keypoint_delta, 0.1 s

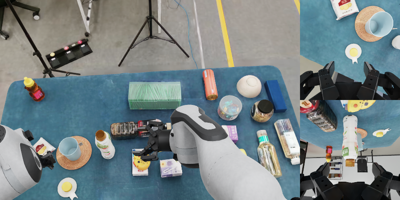R -69 956 360, -86 47 18, -20 0 -98, 85. L -402 948 250, 0 100 0, 87 0 49, 60. Camera 1178, -2 87 49, 100 2 0

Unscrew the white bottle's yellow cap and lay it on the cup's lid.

done
